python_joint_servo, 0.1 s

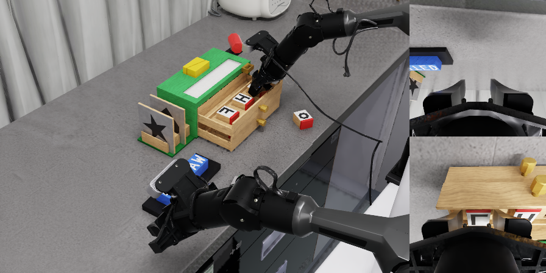R joints 20 95 -70 -9 42 22, 397 -188 77, 49 2 -87, -4 100 0, 47. L joints 9 49 -31 -6 29 8, 256 325 117, 74 6 -67, -8 100 0, 40. Camera -188 752 806, 49 -60 -63, -78 -63 0
right.servo_j([0.356, 1.662, -1.229, -0.165, 0.730, 0.386])
right.gripper.move(0.047)
left.servo_j([0.152, 0.857, -0.542, -0.111, 0.504, 0.139])
left.gripper.move(0.040)

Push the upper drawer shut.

right.servo_j([0.369, 1.610, -1.280, -0.154, 0.824, 0.374])
left.gripper.move(0.041)
